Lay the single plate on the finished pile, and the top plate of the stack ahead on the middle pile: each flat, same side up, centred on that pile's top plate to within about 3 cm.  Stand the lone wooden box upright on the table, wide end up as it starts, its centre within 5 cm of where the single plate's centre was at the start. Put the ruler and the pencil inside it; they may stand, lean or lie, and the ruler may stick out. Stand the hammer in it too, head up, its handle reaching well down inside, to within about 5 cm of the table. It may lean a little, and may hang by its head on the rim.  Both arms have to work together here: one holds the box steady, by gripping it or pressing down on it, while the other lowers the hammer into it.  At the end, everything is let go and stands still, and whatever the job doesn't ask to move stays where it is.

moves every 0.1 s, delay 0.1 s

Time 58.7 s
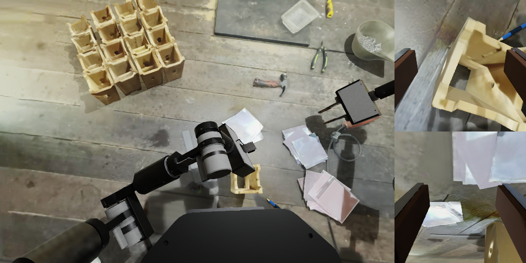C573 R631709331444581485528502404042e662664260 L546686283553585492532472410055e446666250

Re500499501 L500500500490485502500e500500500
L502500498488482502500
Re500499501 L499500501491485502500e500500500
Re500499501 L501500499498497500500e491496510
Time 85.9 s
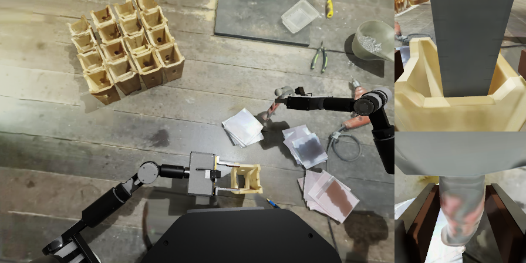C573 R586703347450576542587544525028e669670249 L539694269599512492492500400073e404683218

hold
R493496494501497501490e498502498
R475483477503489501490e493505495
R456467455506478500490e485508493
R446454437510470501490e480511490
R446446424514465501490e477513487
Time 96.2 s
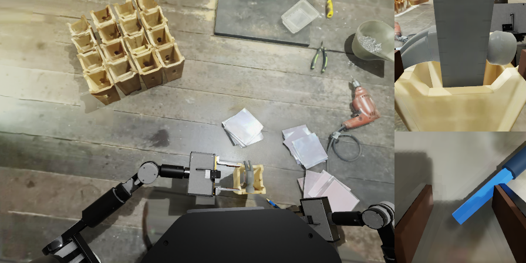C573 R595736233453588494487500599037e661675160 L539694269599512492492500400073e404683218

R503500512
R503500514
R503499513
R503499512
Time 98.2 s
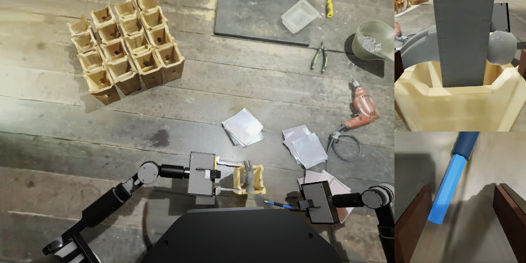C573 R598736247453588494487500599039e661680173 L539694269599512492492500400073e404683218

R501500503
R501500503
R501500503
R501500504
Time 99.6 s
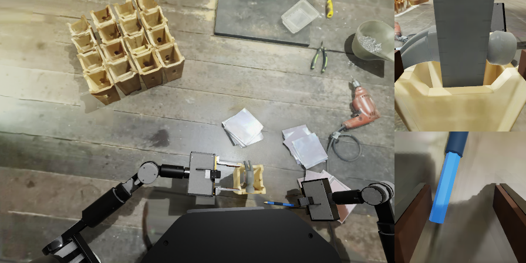C573 R598736249453588494487500599019e661681175 L539694269599512492492500400073e404683218

R501500501500500500488
R501499501
R501498500
hold
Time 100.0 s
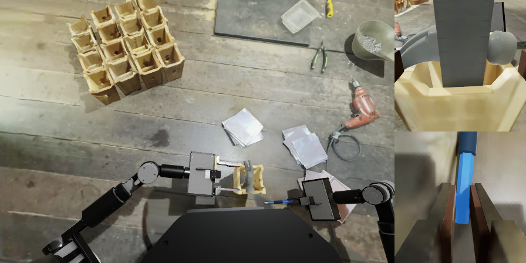C573 R599735249453588494487500599008e661681175 L539694269599512492492500400073e404683218

R500485500
R500470500
R497459503500501505500
R495453504500503509500
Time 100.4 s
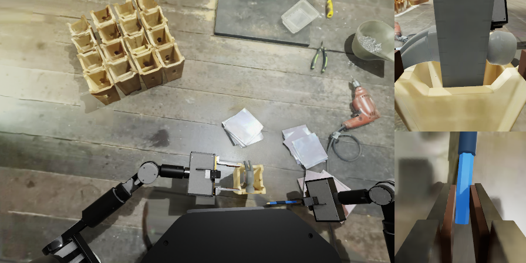C573 R598724249450586493488501599008e661681177 L539694269599512492492500400073e404683218

R491452506500503510500
R487453507500503510500
R484455510500503510500
R481456512500502510500
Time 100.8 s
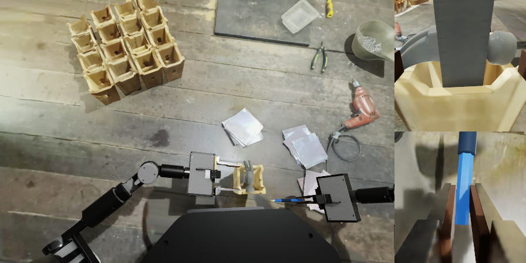C573 R593704251437578495492500600008e657683183 L539694269599512492492500400073e404683218

R477457514500502510500
R475459514500502510500
R473461515501502509500
R471462516501502508500
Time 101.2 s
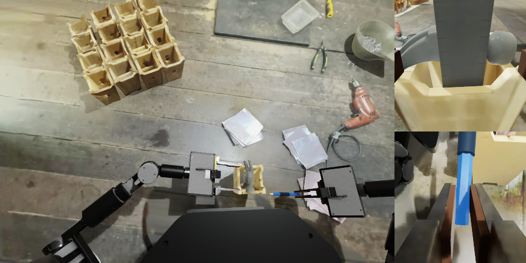C573 R582686257427568496495500600008e647685194 L539694269599512492492500400073e404683218

R469463516500502508500
R468464517500502508500
R467466518501502508500e476499528
R466467518501502508500e476497527
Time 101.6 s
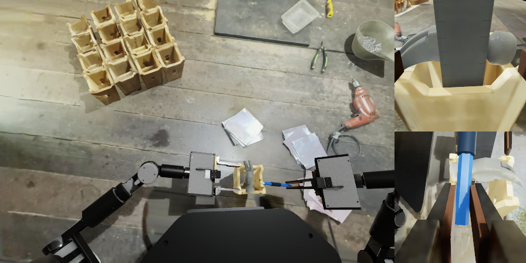C573 R568671263419559499499500600008e634686206 L539694269599512492492500400073e404683218

R466468517501501507500
R465469518501501507500
R480482510481513504500
R495495502462523502500
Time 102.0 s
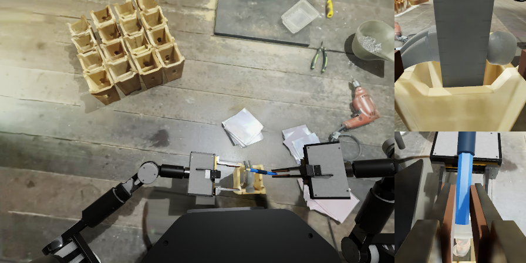C573 R556660269415552500509513599008e622684213 L539694269599512492492500400073e404683218

R499498501458526503500
R499499500457526503500e477494496
R499499500457526502500e483495498
R500500500477514501500e496499501 Le500500500
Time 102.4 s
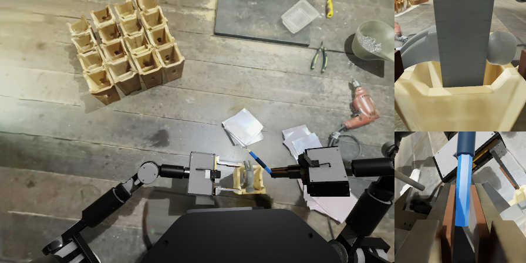C573 R555660269415552501542569558008e611681212 L539694269599512492492500400073e404683218

R500499500477514501500
R501500499481511500500e499500501 Le500500500
R499498500496502501500e515505502 Le500500500
R501501500481511501500
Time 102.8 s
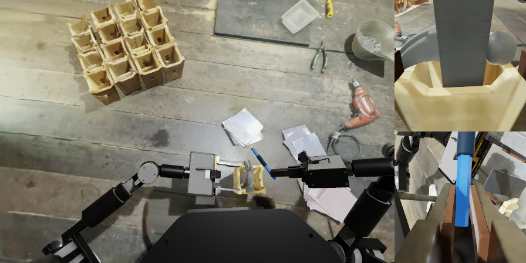C573 R555659269414551500548579538008e609681212 L539694269599512492492500400073e404683218

R501501500481512500500e499500499 Le500500500
R499499500477515501500e497499499
R500500500481511501500e501500500 Le500500500
R499499500496502501500e511503502 Le500500500
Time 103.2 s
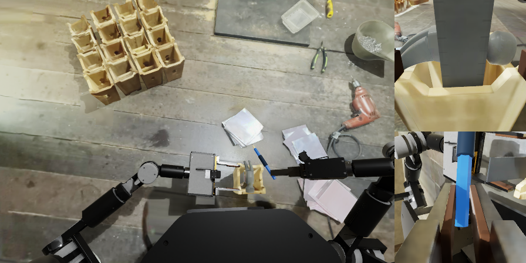C573 R555659269414551501551586500008e610681212 L539694269599512492492500400073e404683218

R501501500481512500500
R501500500481511500500e499500500 Le500500500
R499498500477514502500e498499500
R501501500481512501500e501501499 Le500500500
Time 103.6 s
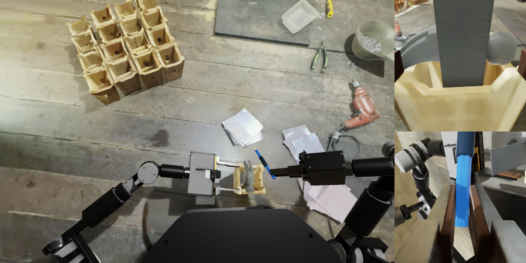C573 R555659269415552501549580465008e610681212 L539694269599512492492500400073e404683218

R500500500477514501500
R500500500480511500500e500500501 Le500500500
R499498500496503501500e515505502 Le500500500
R501501500481511501500
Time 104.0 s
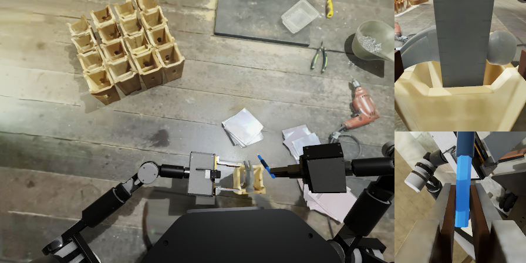C573 R555659270414552501543571444008e609681212 L539694269599512492492500400073e404683218

R500501499480511501500e499500500 Le500500500
R499498500477514501500e498499500
R501501500481511500500e502500500 Le500500500
R499499501496503501500e511503501 Le500500500
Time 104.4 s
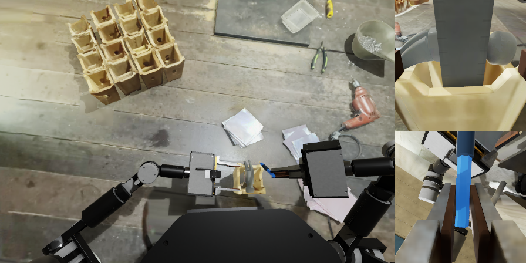C573 R555659269414552500530549418008e609681212 L539694269599512492492500400073e404683218

R500500500481512500500
R501500499481511500500e499500500 Le500500500
R500499500477514502500e498499499
R501501500481512501500e502501499 Le500500500
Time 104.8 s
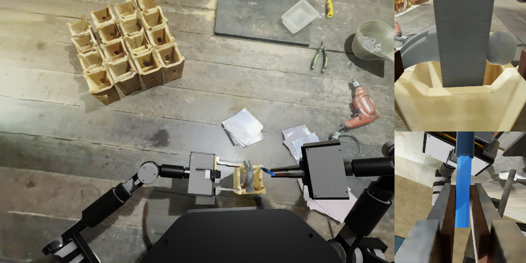C573 R556660270415552500512520403008e610681212 L539694269599512492492500400073e404683218

R499499500496503500500e511503501 Le500500500
R500501499481511500500
R500500500481511501500
R499498500496503501500e501500500
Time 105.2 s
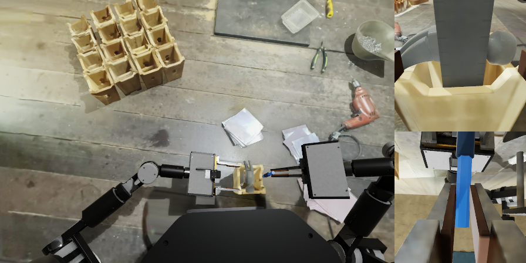C573 R555659270414552500500500400008e609681212 L539694269599512492492500400073e404683218

R500500500e506502501
hold
hold
hold
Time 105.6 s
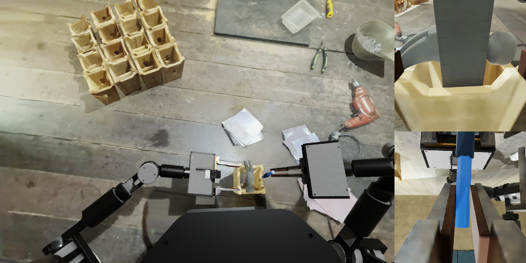C573 R555659270414552501499500400008e610681210 L539694269599512492492500400073e404683218

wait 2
R499507502e502501496
R497527506e504503482
R495552508e507504467
R496572504e509504457
R498581496498500498500e509502455
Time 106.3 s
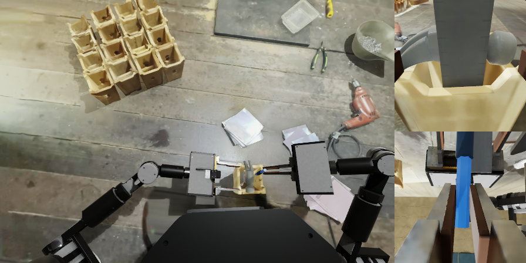C573 R554675273414551501499501400008e612682202 L539694269599512492492500400073e404683218

R500574488498500496500e507500461
R500549488499500497500e505499474
R500519494e502499490
R500503498
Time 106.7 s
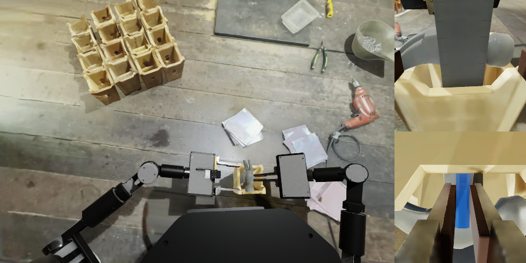C573 R553701269416555501499500400008e615682188 L539694269599512492492500400073e404683218

hold
hold
hold
R500500500500500500511
R500500500500500500511
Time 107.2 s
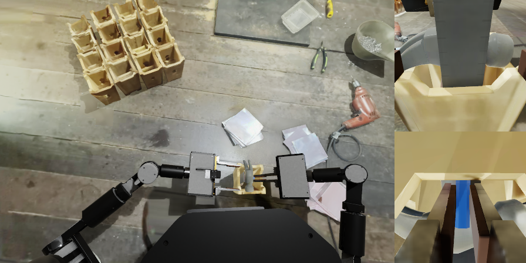C573 R553701269416555501499500400014e615682188 L539694269599512492492500400073e404683218

hold
hold
hold
hold
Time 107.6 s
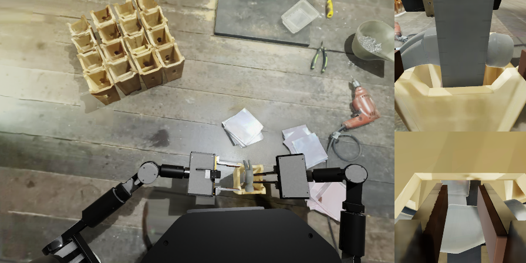C573 R553701269416555501499500400018e616682188 L539694269599512492492500400073e403683218

R515488500 L494488500
R530476499 L488476501
R534473500 L477472501
R534473500e523506515 L468472501
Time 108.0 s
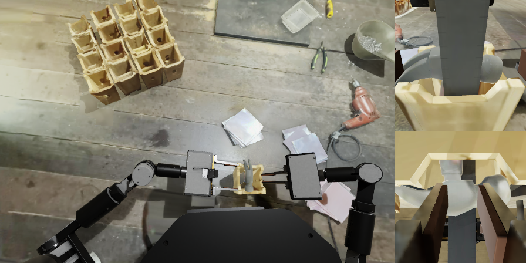C573 R563693269416555500500499400018e620683192 L534686269599512492492500400073e397681218

R534473500e524505517 L466473502
R534473500 L466473502
R519485501 L480485501
R505497502 L495497500
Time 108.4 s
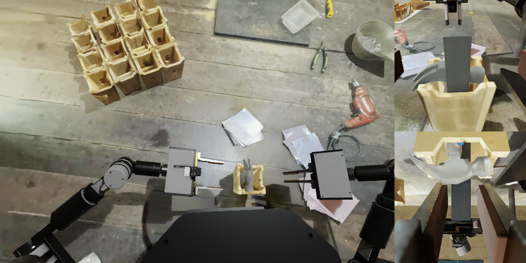C573 R575683269416555500499500400019e626685197 L522677269599512492492500400073e387679218

hold
hold
hold
hold
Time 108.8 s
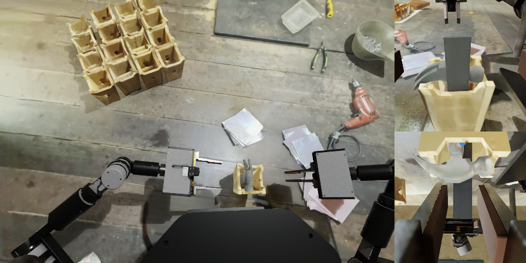C573 R575683269416555501499500400019e627685198 L521676269599512492492500400073e386678218

hold
hold
hold
hold
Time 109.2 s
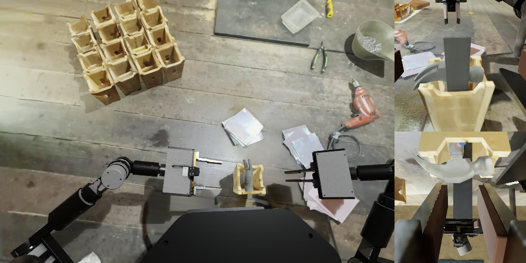C573 R575683269416555501499500400019e627685198 L521676269599512492492500400073e386678218

hold
hold
hold
hold
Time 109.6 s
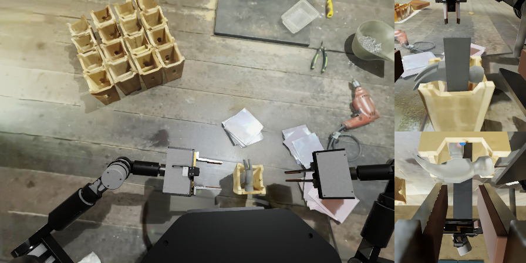C573 R575683269416555501499500400019e627685198 L521676269599512492492500400073e386678218

done
